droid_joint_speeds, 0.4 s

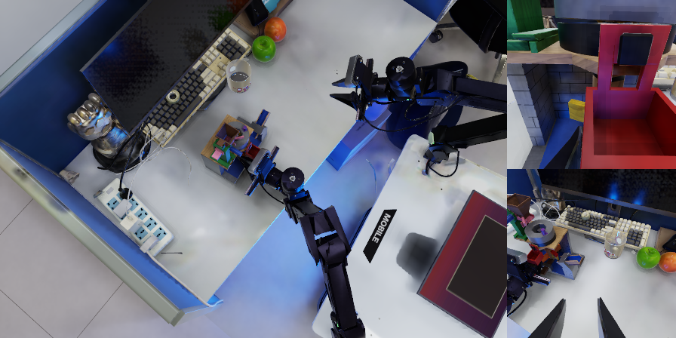R joints 17 58 57 -24 0 0, 340 -204 285, 85 26 -46, 29 -96 -1, 28. L joints -42 138 68 67 -39 -2, 497 21 70, 100 -3 -7, -3 -100 1, 0. Camera 269 337 1332, 14 -23 -96, -86 -50 0

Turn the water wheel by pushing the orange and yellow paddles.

[0.00, 0.00, 0.00, 0.00, 0.00, 0.00, 0.69, -0.11, 0.09, 0.22, -0.14, -0.11, -0.01, 1.00]
